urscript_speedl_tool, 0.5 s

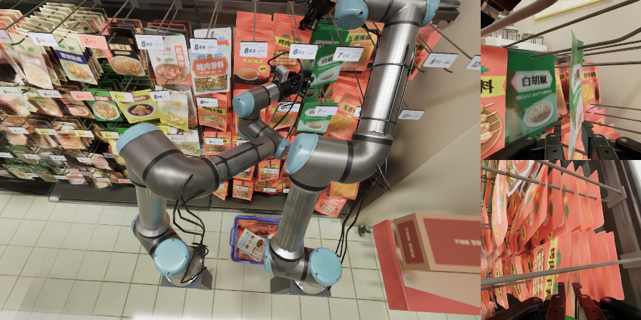R 236 447 852, -23 83 50, 19 -47 86, 11. L 269 578 729, 82 8 56, 56 0 -83, 26. Camera 1941, 2 85 53, 100 -2 0

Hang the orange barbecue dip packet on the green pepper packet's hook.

speedl(in_tool([0.000, 0.000, 0.000, 0.00, 0.00, 0.00]), a=5) # right
rq_move(222) # right
speedl(in_tool([0.001, 0.015, 0.016, 0.00, 0.00, 0.00]), a=5) # left
rq_move(255) # left
